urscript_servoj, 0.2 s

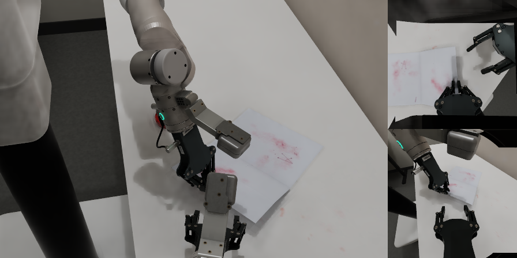R joints -9 65 -15 -87 38 -12 59, 343 -276 76, 30 81 -50, 94 -35 0, 62. L joints -64 4 92 -89 -114 43 58, 347 -183 54, 26 -34 -90, -77 -64 2, 9. Camera 221 -674 724, 14 69 -71, 98 -20 0
servoj([-0.1587, 1.1356, -0.2606, -1.5201, 0.6623, -0.2051, 1.0321]) # right
rq_move(38) # right
servoj([-1.1202, 0.0687, 1.5975, -1.5577, -1.9953, 0.7509, 1.0049]) # left
rq_move(225) # left

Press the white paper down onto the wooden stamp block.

rq_move(35) # right
servoj([-1.1091, 0.0462, 1.6201, -1.5440, -1.9838, 0.7421, 1.0202]) # left
rq_move(255) # left
